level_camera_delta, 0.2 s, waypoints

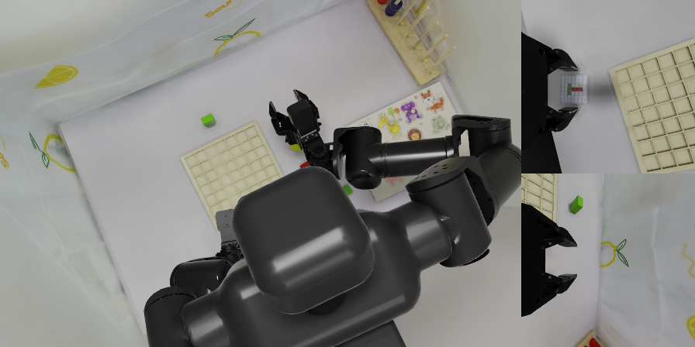R 59 1333 232, -36 58 73, 90 0 45, 58. L -63 1437 -159, 1 100 0, 99 0 15, 74. Camera 1453, 0 100 4, 100 0 0

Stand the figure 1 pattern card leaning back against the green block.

R500500500500500500501 L500506498500501500499
